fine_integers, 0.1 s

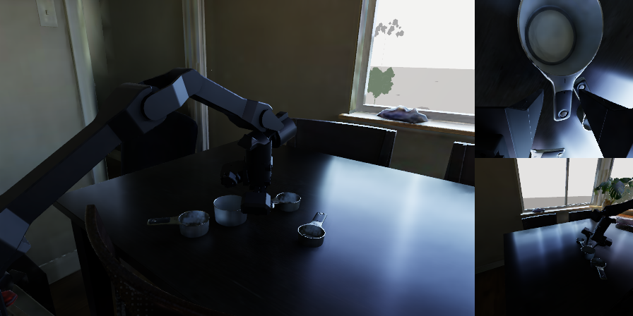R 552 -7 49, 25 17 -95, 79 53 31, 46. Camera -13 -424 405, 72 62 -32, 65 -76 0
55242,-749,4862,14045,26138,4108,4620

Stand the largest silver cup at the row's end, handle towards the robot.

55391,-704,4424,14062,26061,4131,4441
